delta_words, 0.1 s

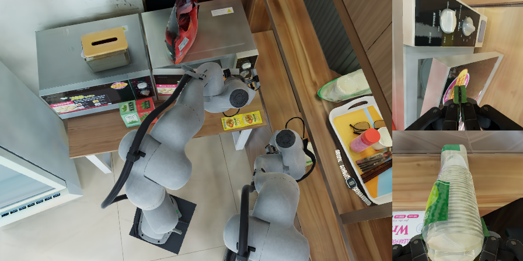R 446 1407 398, 40 91 10, -23 0 97, 64. L 146 1324 714, -1 78 63, 34 60 -73, 0. Camera 1589, 0 94 34, 100 0 0

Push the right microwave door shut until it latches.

R right 1 up 6 away 1 tipaway 0 close 40 L right 13 down 1 away 46 tipaway 3 cw 1
